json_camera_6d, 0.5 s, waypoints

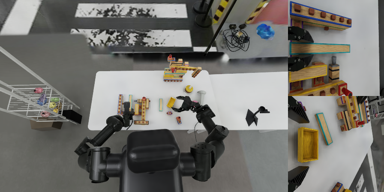R 270 62 1362, -71 -14 69, 48 -81 32, 106. L -131 127 1331, 2 -25 97, 100 2 -1, 31. Camera 1337, -1 -37 -93
{"right": {"position": [0.270, 0.062, 1.362], "rotation": [-0.515, -0.565, -0.645, 0.484, -0.812, 0.325], "gripper": 0.106}, "left": {"position": [-0.131, 0.127, 1.331], "rotation": [0.018, -0.967, -0.252, 1.000, 0.022, -0.014], "gripper": 0.031}}

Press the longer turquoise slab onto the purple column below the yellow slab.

{"right": {"position": [0.271, 0.061, 1.362], "rotation": [-0.515, -0.565, -0.645, 0.483, -0.813, 0.326], "gripper": 0.106}, "left": {"position": [-0.131, 0.129, 1.335], "rotation": [0.021, -0.968, -0.250, 1.000, 0.026, -0.017], "gripper": 0.000}}
